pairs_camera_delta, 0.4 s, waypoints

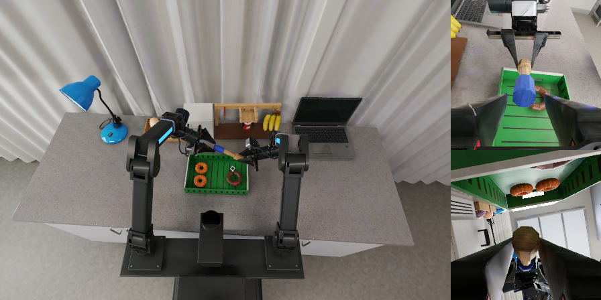R 67 37 1103, -93 21 30, -4 76 -65, 28. L -54 -16 1046, 83 39 39, -5 76 -65, 46. Camera 1094, 0 -50 -86

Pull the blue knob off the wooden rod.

R: position x=+0 y=+0 z=+0 grip=-28 | L: position x=+17 y=+7 z=+10 rotation rx=+0.1 ry=+0.0 rz=-0.1
